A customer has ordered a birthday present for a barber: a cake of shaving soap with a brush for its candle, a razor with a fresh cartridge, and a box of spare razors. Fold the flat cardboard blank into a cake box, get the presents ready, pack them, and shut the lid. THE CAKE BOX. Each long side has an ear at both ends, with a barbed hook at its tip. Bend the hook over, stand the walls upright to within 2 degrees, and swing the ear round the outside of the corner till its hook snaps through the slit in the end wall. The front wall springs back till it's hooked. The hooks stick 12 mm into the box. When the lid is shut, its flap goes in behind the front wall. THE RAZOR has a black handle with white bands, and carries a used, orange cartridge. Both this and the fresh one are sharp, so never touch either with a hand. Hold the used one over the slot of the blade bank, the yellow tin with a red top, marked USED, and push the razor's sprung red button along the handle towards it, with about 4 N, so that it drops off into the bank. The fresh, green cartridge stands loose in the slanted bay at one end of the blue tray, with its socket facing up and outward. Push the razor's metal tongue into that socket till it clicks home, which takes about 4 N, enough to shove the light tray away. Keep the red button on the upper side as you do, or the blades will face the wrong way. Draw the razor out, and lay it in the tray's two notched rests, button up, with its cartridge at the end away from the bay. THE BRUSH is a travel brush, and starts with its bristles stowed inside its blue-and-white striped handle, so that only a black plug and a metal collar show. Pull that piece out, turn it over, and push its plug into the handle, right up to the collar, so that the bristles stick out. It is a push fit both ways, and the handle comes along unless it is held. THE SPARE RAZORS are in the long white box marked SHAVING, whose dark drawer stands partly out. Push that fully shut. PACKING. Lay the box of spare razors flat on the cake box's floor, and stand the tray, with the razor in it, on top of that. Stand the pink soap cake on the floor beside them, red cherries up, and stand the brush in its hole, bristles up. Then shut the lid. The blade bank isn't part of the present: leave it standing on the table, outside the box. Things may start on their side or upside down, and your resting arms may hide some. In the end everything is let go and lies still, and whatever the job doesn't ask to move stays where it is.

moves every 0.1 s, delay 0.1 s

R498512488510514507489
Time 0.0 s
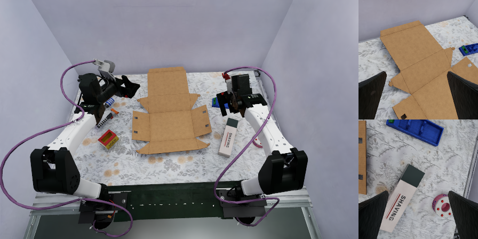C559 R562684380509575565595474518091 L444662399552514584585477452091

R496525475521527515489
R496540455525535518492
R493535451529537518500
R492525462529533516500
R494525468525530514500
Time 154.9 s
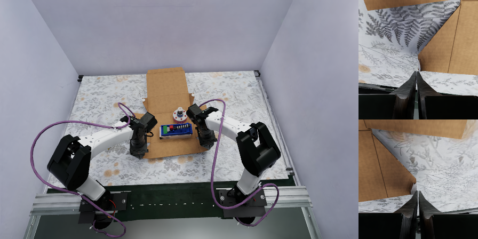C559 R534720344517598511597481514000 L450720332488599508599511510000

R510495506501499501500 L488496512504499502500
R509494505497496513500 L489494512501503491500
R506493505493493526500 L491493511498506480500
R500494502492492539500 L499495507499509466500
R494497497491490547500 L510496506501510456500
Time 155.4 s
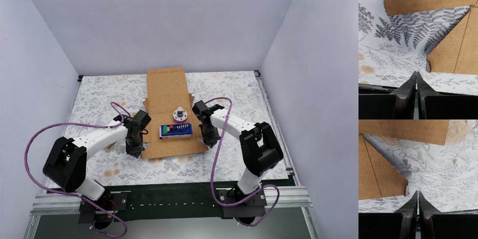C559 R536719346513599509598486512000 L447719333492599507599507513000

R489502490492489552500 L515498504503511450500
R485503487493489555500 L519497506505510447500
R485505487496491554500 L517499506507508449500
R486506489498494553500 L514500506508505452500
R488512490498496537500 L512502507506504467500
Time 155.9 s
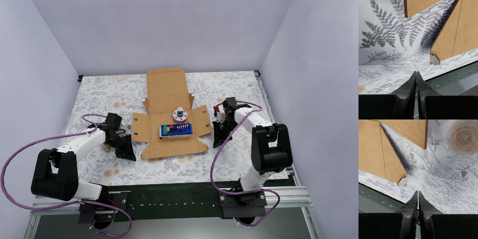C559 R539719346460592497591540511000 L445721330542591503589458515000

R489514492497497523500 L509506509504503481500
R488512494499497512500 L509508510503504491500
R487511496499497508500 L508510508502504495500
R489508495499497507500 L507507507502503496500
R490506494499498506500 L506505506503503497500
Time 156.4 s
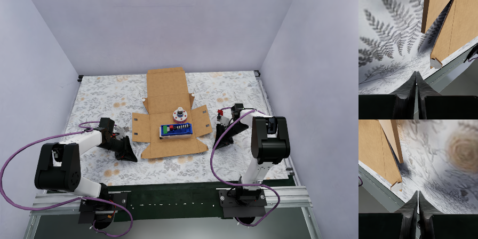C559 R539725345438578493578562507000 L446724330562578503577438517000

R491503493500498506500 L506501506504502497500
R491501494501498505500 L505500506504502497500
R492500493500498505500 L505500505503502497500
R492500493500498505500 L505500505503502497500
R493500493500498504500 L504500504502502498500
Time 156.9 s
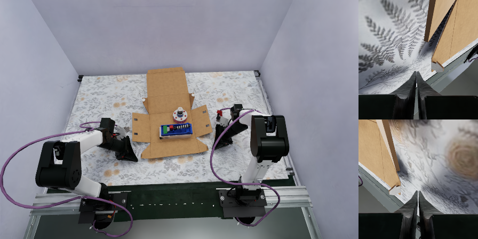C559 R538726345437577492577564507000 L447725331563578504576437516000

R495500495500499503500 L503500503502502499500
R497500497 L502500502
L501499502
L500499502
hold
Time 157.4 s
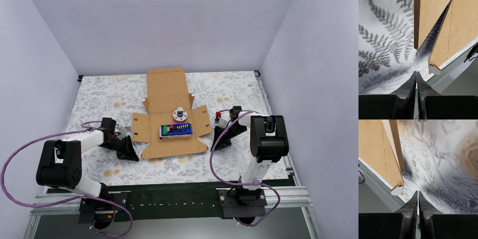C559 R537726343434575491574567508000 L448725332564577504576436513000

hold
hold
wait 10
R495501499498500497500 L505502502499499500500
R490502498496501493500 L510503504
R486502497496500492500 L515503504
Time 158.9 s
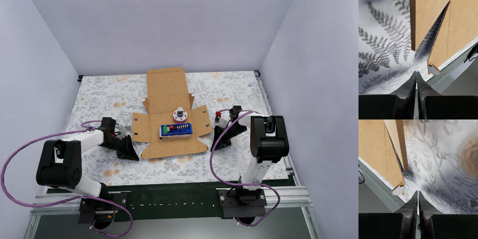C559 R536726343434575491574567508000 L448725332564577504576436513000

R485502499498500491500 L517503505
R489499505502501495500 L514497508503498500500
R492495511505502500500 L510494511506498500500
R493489512506502504500 L507488512508498499500
R492485512507502505500 L506483512510498498500
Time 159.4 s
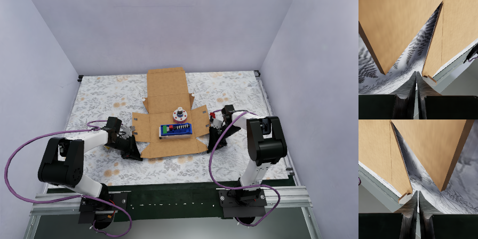C559 R532725342440579489579561510000 L452725332564577502576436512000

R491482511508501507500 L507479513512498498500
R489480512508501508500 L508478514513498498500
R487480511508501508500 L510480513512498498500
R485481510507501507500 L510482513511498497500
R483481509507501506500 L511483512510498497500
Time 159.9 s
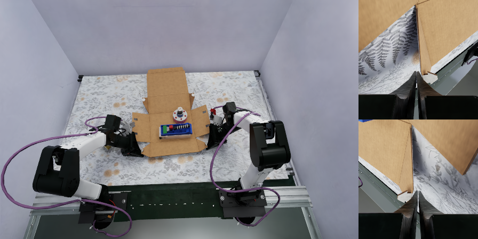C559 R531721344437578495577563514000 L454720335565575510575434506000

R481481508507500506500 L512484511510498497500
R484486507504500506500 L510487510508499498500
R489491505502501505500 L507490508506498499500
R492494504500501505500 L504494507504498499500
R493495504500501504500 L503494507504498499500
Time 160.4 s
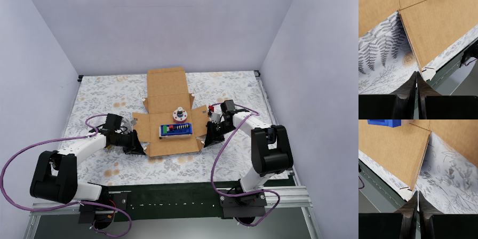C559 R527717346436577500575563519000 L457716337566573515574433501000

R494495504501501504500 L503494507505498499500
R494495504501501504500 L503494507505498499500
R494496504501500504500 L503495506504499499500
R496497503 L501497504503499500500
R497498502 L501500502
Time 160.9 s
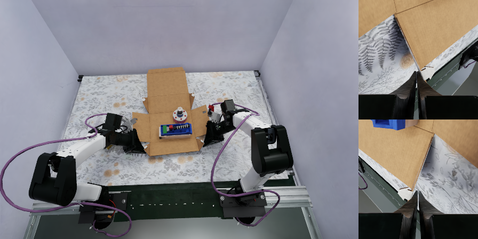C559 R526716346434575501574565518000 L457715338567572518574432500000

R499499501
hold
hold
hold
hold
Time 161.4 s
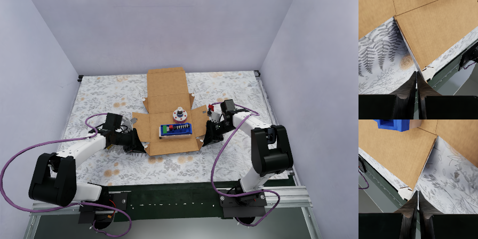C559 R525715346433574501573566519000 L458715339566572519574432500000

R510497499499500499540 L488498493498502500540
R520494497498499499540 L477495487497503500540
R525476512502504502533 L471476500497501498533
R526458526505509505500 L471457511498500495500
R524444551515516508500 L473445534502498493500
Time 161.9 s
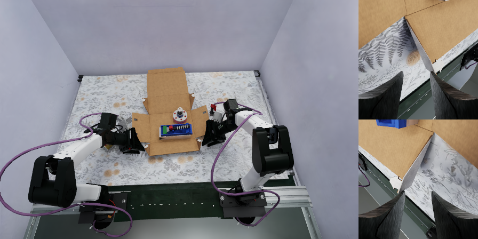C559 R529713347432573502572567517039 L452712340565572522574433501039

R522437566521520509500 L474446546504497491500
R523451574524524511500 L471470554503496491500
R526467581525528513500 L468491560503496490500
R527498579524527513500 L468519558503496491500
R526521575523526512500 L470536558505496491500
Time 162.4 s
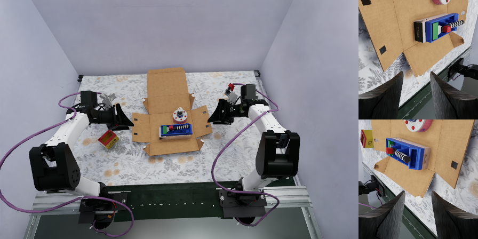C559 R535696371427558536566573516039 L439696364568564537569427499039

R522539562520521509500 L476545547505497492500
R520545555519517506500 L481546538504498493500
R519537540514514503500 L486534526503499494500
R518528528509511501500 L490525516501499495500
R516515519507509499500 L494511509501500496500
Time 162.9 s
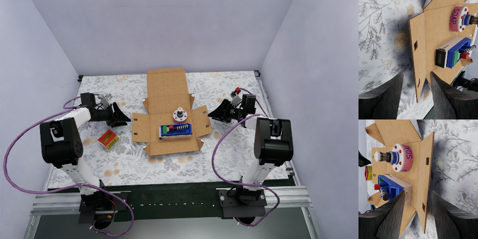C559 R538711386429543556559579514039 L431714379570559541564423502039

R514508514505508498500 L496504504500500496500
R513506510504507498500 L497501501499501496500
R513507508502506497500 L497501499498500497500
R513509506501506497500 L497502498497500497500
R513510505500506497500 L497502498497500497500
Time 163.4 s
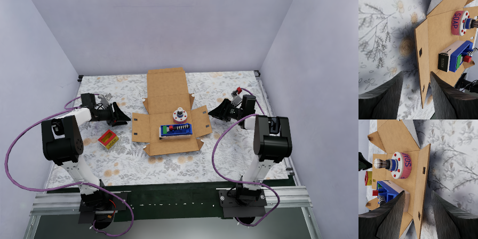C559 R539712389430539559558579517039 L431715381570557543563423500039

R512510504500506497500 L497502498497500497500
R509509503499504498500 L498502497497501498500
R505505502500503498500 L500501495
R502501502 L502501495
L501501496
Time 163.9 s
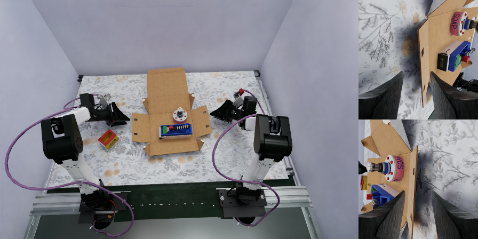C559 R542714390434541562561578513039 L429715381571556542561421502039

L501501498
R499498500
R498498499
R499498499
R499498499
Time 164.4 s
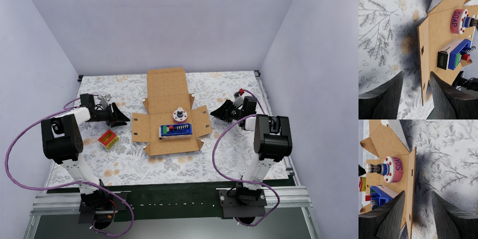C559 R542715391435541563562578513039 L430716380572556541561421502039

hold
R499498499
R499498499
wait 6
R495501498497499501500 L504502502
R491504496495500501500 L509505504499499499500
R486508496493500502500 L515508504497499499500
R480510496492500502500 L521511503494499499500
R478512496491500501500 L522514501493500499500
R480514497491501501500 L519514501493499500500
R486514498492501500500 L513512502495498501500
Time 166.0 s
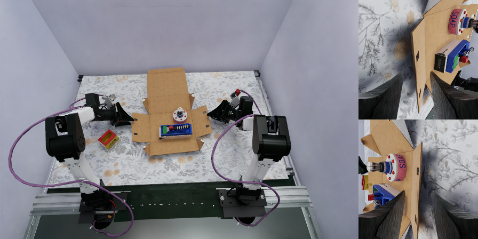C559 R537715389433543560560579511039 L435717381574556538559420503039

R491514499493502500500 L508509503497498501500
R495514499494502500500 L505507503498498501500
R497513499494502500500 L502507502498498501500
R497513499495502500500 L502507501498498502500
R497513499495501500500 L502506500
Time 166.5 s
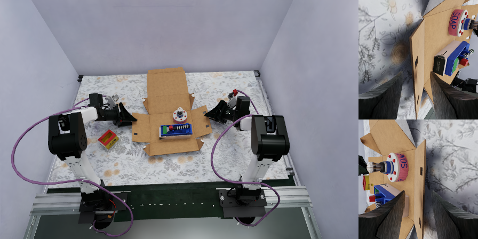C559 R535716389433544560560579509039 L438719382574556537559419505039

R497513499495501500500 L502505500
R497513499495501500500 L501505500
R497511499496501500500 L500504499
R499508500497501500500 L500504498
R500503500 L500503498
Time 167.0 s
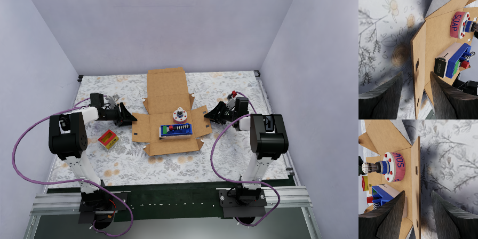C559 R534718389433546559560580506039 L438719383573558538560420506039

L500503497
L500501498
L501501498
hold
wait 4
R497496500501500498461 L503496499499500501460
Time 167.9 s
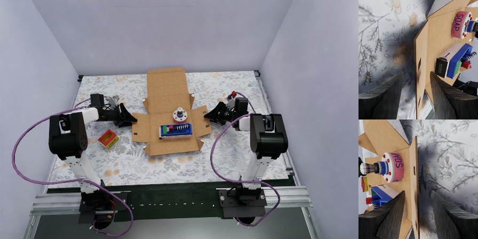C559 R534719389434547559560580504039 L438720382572558537560421507039

R495493499501501497461 L506492498497500502460
R493491497500501489474 L507489498496500508474
R492490495501501481495 L507488498496500515494
R490487494502501474495 L509485496496499523494
R489487493502501470495 L510485493495499529495
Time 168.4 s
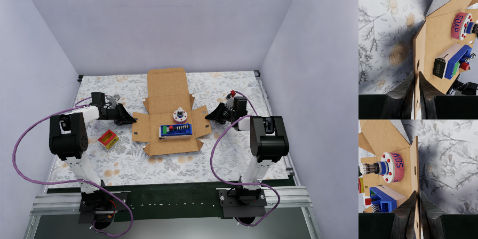C559 R534718388437550559564577503006 L439719382571560536562422509006

R489490492501501469496 L511486490495499532495
R491493491501501468500 L511488488494498533495
R492495489500501467500 L510491486494498534496
R493496487500501467500 L508494484493498535497
R493497486499501467498 L506496482492498535498
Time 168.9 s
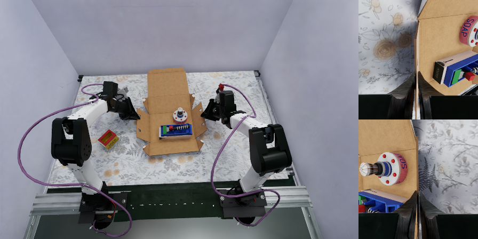C559 R527710387455562564585553507003 L445712383548580536583445510003

R494498484499502467498 L505497479491497535498
R493499483498502468498 L505498479491497534498
R492499483498502468498 L506499480491497533498
R491499485498501472498 L507500482492498530498
R490500488499500475498 L508500485493498526498
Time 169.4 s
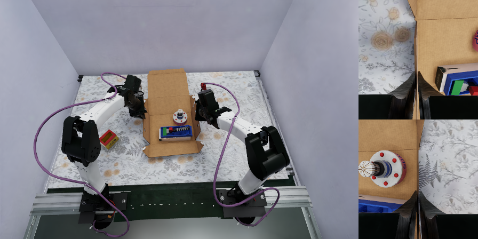C559 R520707384481571568598517509002 L453708382513593534598483510002

R490500491499499481498 L506501487494497519498
R490500492498498486498 L506501489494498513498
R493501494498497491498 L502501489495497508498
R496500495498497494498 L500501490495497505498
R497500495497497496498 L499501490495497503498
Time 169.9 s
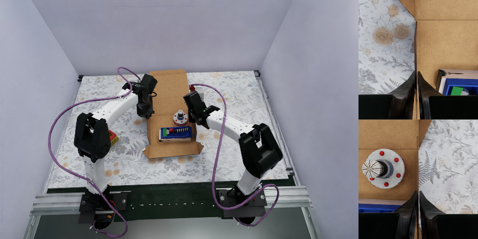C559 R516707382494572569600500509002 L457708381496595532600501510002

R497501495497497497498 L499501491495497502498
R496501495497497497498 L499501491495498502498
R496501495497497497498 L498501491495498502498
R497501495497497497498 L498501491496498502498
R497501495498497498498 L498502491496498501498
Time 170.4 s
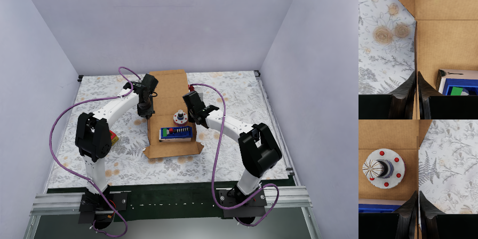C559 R516707382495573568600498510002 L457708381495595531599502510002

R499501495 L497502493497498501498
R499501496 L497502495
R500501497 L497501496
R500500497 L497501497
R500500498 L497501497
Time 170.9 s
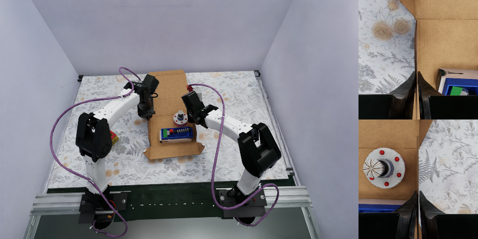C559 R516707382495573568599496511002 L458708379494595530599503512002

R500500498 L497501498
L497501498
L497501499
L497501499
L497501499
L497501499
L498501499
L498501499
L499501498
L499501498499501501540
L499501498499501501540
L499500501500501500538
L503497509504501498507
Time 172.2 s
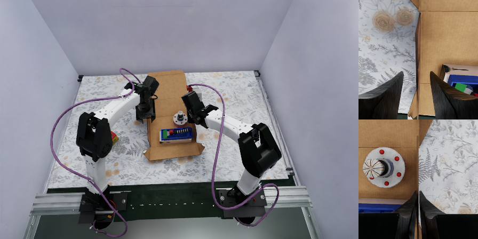C559 R516707381495574567599496512003 L456710375492597523599506512041

L505495512506501497500
L505495512506501498500
L505495511506501498500
L504495509505501498500
L499483500501501500500
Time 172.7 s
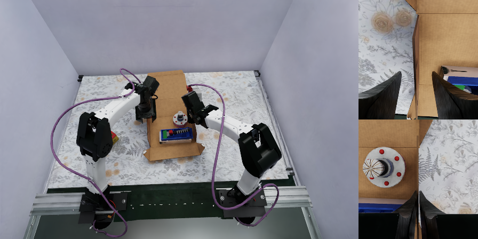C559 R515707381494574567599497512002 L457710377493597524599504512045

L493470490497501503500
R501500502 L493447487495501503500
R501500502 L495427488496501502500
R501500502 L501418506501501491500
R501500502 L506423518504501482500
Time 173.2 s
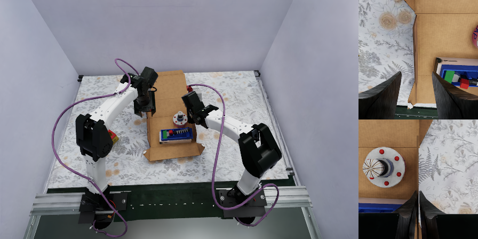C559 R515707380494574567599497512002 L458693379495596529599501512045

L505446541509500469500
L502463561514500459500
L497484567515499454500
L500488573519498450500
L503489572522498448500
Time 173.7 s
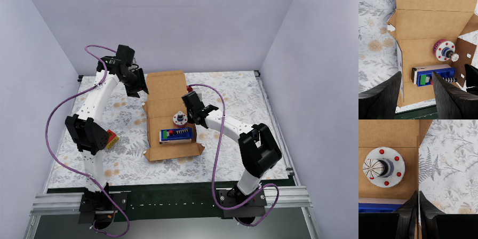C559 R515707380494574567599497512002 L454680397526587542592464517045

L506483574526497446500
L505485576528496447500
L501490576529495448500
L499506573530496454500
L497528568529498460500
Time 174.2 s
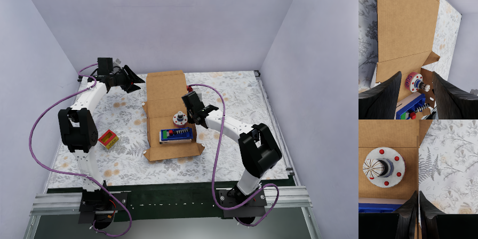C559 R515707380494574567599497512002 L448688421558552563557419515045

L499547548521500472500
L499556530515501482500
L500542514511502489500
L502521506508502493500
L503495505509502496500
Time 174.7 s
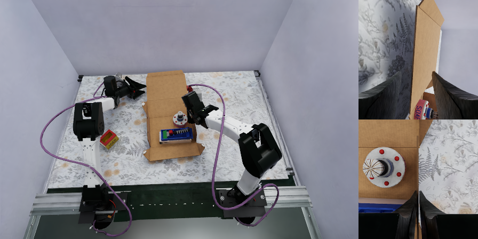C559 R515707380494574567599497512002 L447714434565530570534406508045

L502486504509502497500
L501490502506502498500
L502493500504502498500
L501495500503502498500
L501496499502502498500
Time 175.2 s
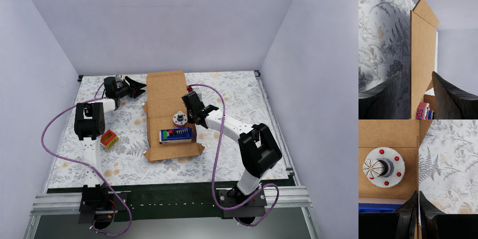C559 R515707380494574567599497512002 L447712436565524572532405502045

L501498499
hold
hold
L499503500
L499503501
